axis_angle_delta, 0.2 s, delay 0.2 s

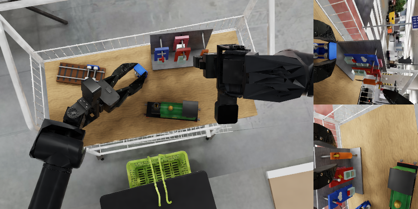R 478 -240 205, 47 -5 -88, 16 99 3, 36. L 528 -52 104, 49 -83 -26, -86 -51 0, 38. Camera 205 -27 979, 23 -6 -97, -24 -97 0

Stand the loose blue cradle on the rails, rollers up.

right position: -4.0 -2.3 -0.9; rotation: 0.62 0.39 -0.68 12.6; gripper: 4.1
left position: 0.1 0.0 4.8; rotation: 0.58 -0.46 -0.67 6.7; gripper: 0.0
